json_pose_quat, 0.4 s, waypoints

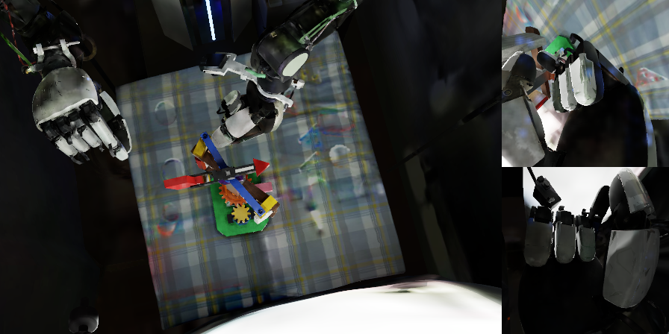R 437 -197 289, 53 79 -31, -62 10 -78, 4, tips 40 88 68, 40 58 73, 22 77 8, 37 76 -6, 51 75 -20. L 419 -52 133, 74 -60 -30, -19 25 -95, 4, tips 44 -83 64, 42 -51 66, 27 -70 9, 41 -69 -5, 55 -66 -17. Camera 666 -52 1104, -19 5 -98, 23 97 0
{"right": {"position": [0.437, -0.197, 0.289], "rotation": [0.586, -0.669, 0.457, 0.006], "gripper": 0.004, "thumb": [0.040, 0.088, 0.068], "index": [0.040, 0.058, 0.073], "middle": [0.022, 0.077, 0.008], "ring": [0.037, 0.076, -0.006], "little": [0.051, 0.075, -0.020]}, "left": {"position": [0.419, -0.052, 0.133], "rotation": [0.276, -0.322, 0.740, -0.523], "gripper": 0.004, "thumb": [0.044, -0.083, 0.064], "index": [0.042, -0.051, 0.066], "middle": [0.027, -0.070, 0.009], "ring": [0.041, -0.069, -0.005], "little": [0.055, -0.066, -0.017]}}

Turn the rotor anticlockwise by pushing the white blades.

{"right": {"rotation": [0.586, -0.670, 0.456, 0.006], "gripper": 0.002, "thumb": [0.040, 0.089, 0.068], "index": [0.040, 0.058, 0.074]}, "left": {"position": [0.418, -0.066, 0.132], "rotation": [0.287, -0.336, 0.730, -0.522], "gripper": 0.002, "index": [0.042, -0.050, 0.066]}}
